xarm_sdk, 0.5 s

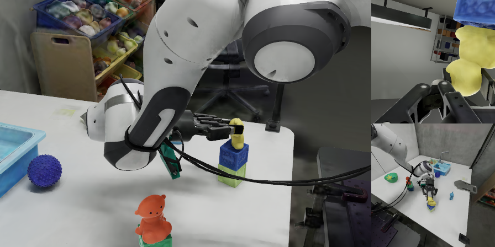R 408 -253 170, -88 -45 -17, 48 -86 -20, 37. Camera 333 551 644, 21 -84 -50, -97 -24 0
arm.set_servo_cartesian([407.6, -252.8, 170.0, -129.9, 75.0, 78.2])
arm.set_gripper_position(357)

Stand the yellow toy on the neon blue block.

arm.set_servo_cartesian([404.3, -254.4, 171.6, -128.6, 75.2, 78.0])
arm.set_gripper_position(6)
